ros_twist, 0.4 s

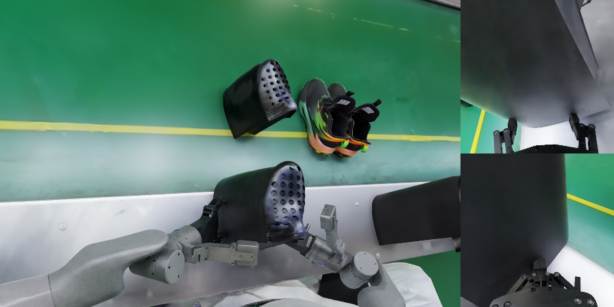R 265 -387 59, 60 70 -38, 72 -68 -12, 0. L 270 -283 61, 31 -83 -47, -88 -6 -47, 70. Camera 157 203 926, 26 -51 -82, -16 -86 49

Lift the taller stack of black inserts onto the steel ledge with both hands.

right_twist: {linear: {x: -0.046, y: -0.023, z: -0.012}, angular: {x: 0.00, y: -0.02, z: -0.04}}
right_gripper: {position: 0.000}
left_twist: {linear: {x: -0.043, y: -0.022, z: -0.010}, angular: {x: 0.00, y: -0.01, z: -0.03}}
left_gripper: {position: 0.070}
